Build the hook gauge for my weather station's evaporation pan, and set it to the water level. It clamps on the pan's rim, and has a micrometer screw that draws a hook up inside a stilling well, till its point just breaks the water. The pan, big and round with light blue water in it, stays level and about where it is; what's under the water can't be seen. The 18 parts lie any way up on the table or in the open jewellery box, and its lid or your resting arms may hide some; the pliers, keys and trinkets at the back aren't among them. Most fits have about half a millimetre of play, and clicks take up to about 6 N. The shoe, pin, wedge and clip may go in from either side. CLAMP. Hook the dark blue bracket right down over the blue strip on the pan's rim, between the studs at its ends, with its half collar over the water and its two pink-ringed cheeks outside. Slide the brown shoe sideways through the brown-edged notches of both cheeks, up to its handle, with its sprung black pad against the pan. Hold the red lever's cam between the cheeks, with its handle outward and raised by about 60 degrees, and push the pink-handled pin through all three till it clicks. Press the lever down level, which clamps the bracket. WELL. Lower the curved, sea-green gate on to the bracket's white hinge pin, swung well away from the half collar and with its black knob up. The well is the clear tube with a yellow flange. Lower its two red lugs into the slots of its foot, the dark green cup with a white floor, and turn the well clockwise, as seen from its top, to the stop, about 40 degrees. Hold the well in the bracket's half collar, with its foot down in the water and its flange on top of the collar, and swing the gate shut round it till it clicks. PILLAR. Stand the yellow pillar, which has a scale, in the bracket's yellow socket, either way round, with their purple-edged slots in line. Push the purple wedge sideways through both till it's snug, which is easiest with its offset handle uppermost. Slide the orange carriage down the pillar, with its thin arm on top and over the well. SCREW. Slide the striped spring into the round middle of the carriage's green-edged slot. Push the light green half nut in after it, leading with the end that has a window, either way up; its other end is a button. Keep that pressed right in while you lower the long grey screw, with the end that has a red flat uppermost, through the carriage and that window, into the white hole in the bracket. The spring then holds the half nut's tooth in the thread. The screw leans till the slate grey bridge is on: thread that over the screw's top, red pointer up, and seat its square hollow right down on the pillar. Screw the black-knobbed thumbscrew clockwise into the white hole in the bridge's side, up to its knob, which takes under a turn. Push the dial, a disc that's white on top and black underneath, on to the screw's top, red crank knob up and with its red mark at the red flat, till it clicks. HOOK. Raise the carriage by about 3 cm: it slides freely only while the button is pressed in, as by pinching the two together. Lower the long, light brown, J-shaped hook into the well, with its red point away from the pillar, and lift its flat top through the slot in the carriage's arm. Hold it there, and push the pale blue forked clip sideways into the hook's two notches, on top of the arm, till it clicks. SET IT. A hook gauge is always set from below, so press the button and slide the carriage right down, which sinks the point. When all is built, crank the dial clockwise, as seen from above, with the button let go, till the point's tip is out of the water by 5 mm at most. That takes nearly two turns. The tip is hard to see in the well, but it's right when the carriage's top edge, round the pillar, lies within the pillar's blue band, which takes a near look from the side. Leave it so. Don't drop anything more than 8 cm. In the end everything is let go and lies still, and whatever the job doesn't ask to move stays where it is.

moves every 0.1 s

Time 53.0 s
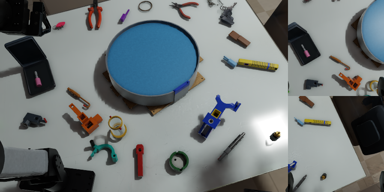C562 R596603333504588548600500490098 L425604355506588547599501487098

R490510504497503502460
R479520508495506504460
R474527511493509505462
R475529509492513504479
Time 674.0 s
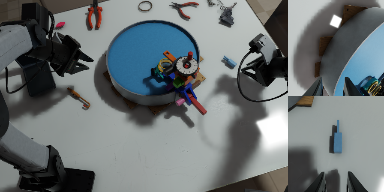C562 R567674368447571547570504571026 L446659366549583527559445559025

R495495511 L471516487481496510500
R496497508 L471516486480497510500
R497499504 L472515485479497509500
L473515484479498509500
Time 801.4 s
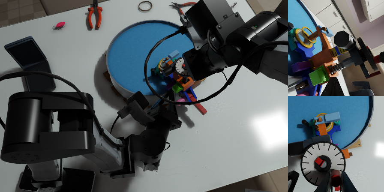C562 R521630344478587545589499546012 L505648335531505595554417487000

hold
hold
hold
hold
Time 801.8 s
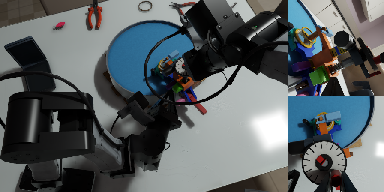C562 R521630344478587544589499546012 L505648335531505595554417487000

hold
R500499502
R501499502
R501499502
R499499500
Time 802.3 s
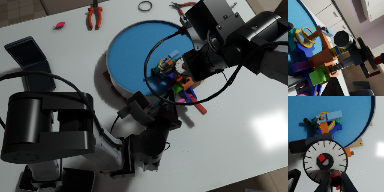C562 R521630344477587544588499547012 L505648335531505595554417487000

R498500498499500500500
R496500496
R495500495
R494500496
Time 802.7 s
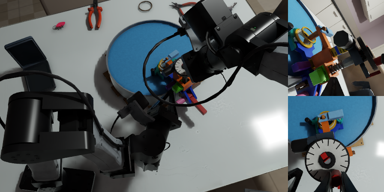C562 R520630343478587544589499546012 L505648335531505595554417487000

R493499496
R491499496
R489499496
R487499497
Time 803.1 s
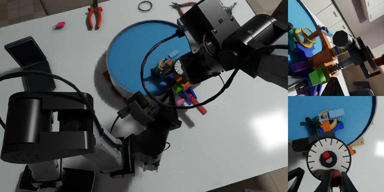C562 R519631342479587545589498545012 L505648335531505595554417487000

R486499498
R487499499
R489499501
R490499502
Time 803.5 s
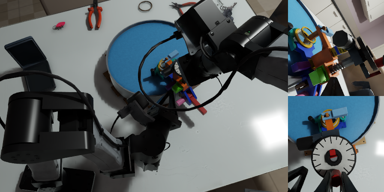C562 R518631341479587544589499545012 L505648335531505595554417487000

R491499502
R491499503
R491499503
R493499503
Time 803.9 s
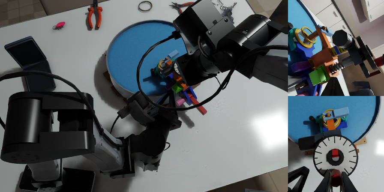C562 R517631341479588543589498546012 L505648335531505595554417487000

R494499502
R495499502
R495499501
R496500501
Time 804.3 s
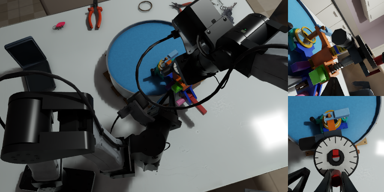C562 R517630341479588543589499546012 L505648335531505595554417487000

R496500501
R497500501
R497500501
R497500500
R497500500
R498500500
hold
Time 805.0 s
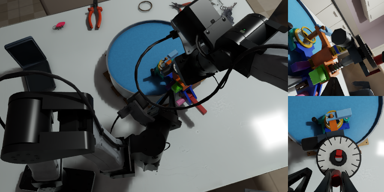C562 R516630341478588543588500547012 L505648335531505595554417487000

hold
R502500502
R505500502
R506500502
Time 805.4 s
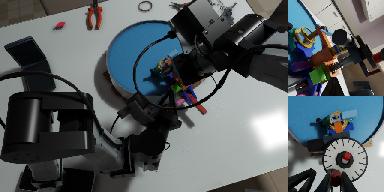C562 R514631341476587542588501548012 L505648335531505595554417487000

R506500502
R506500502
R506500502
R503499503
R500499504
R497499504
R494499505
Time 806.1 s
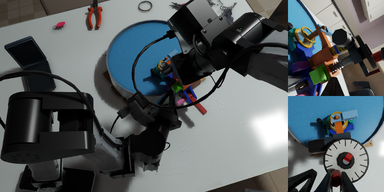C562 R514631341476588542588502548012 L505648335531505595554417487000

R494499507
R495499508
R498499509
R499499510
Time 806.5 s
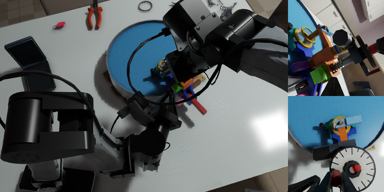C562 R511631343476588542588502548012 L505648335531505595554417487000

R500499511
R501499512
R502499511
R503499511
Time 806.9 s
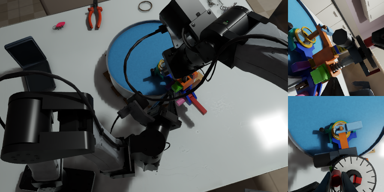C562 R510631345476588542588501547012 L505648335531505595554417487000

R505499512
R506499513
R506499511
R507499511
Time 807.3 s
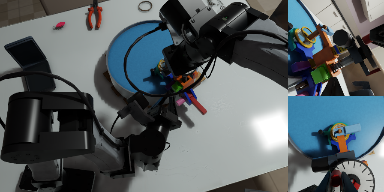C562 R510631347476588541588502548012 L505648335531505595554417487000

R509499513
R511499514
R512499515
R512499514503501498500
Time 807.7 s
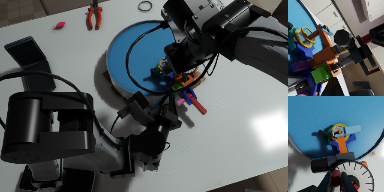C562 R510631348474588540587503549012 L505648335531505595554417487000

R511499513503502498500
R510499512503502497500
R510499512503502497500
R510499512503502497500
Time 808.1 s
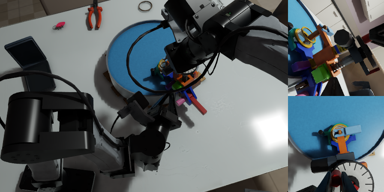C562 R511631348474588540587504549012 L505648335531505595554417487000

R510499512503502497500
R510499511503503497500
R509500509503503497500
R508499507503503497500
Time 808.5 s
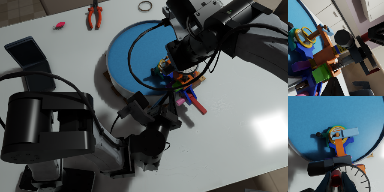C562 R511631349474588540587503549012 L505648335531505595554417487000

R507500505503502497500
R506500504502502498500
R506500503
R505500502
